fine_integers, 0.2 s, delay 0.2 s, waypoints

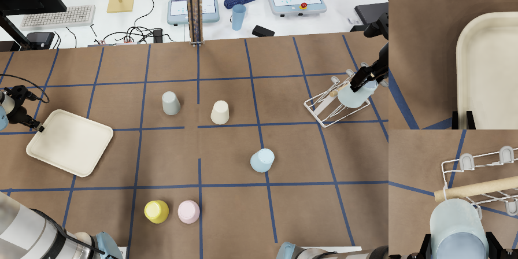R 555 -508 247, 0 0 -100, 28 -96 0, 61. L 563 659 26, 0 0 -100, -38 -93 0, 10. Camera 181 -22 795, 42 4 -91, -2 -100 -5
55545,-50819,24705,-31081,-4467,39,6118,56308,65917,2567,30812,-5999,-61,992

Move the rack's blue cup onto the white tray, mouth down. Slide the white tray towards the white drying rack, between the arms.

54596,-47803,24705,-31258,-2952,51,2145,55248,62435,2567,30825,-6176,5,17
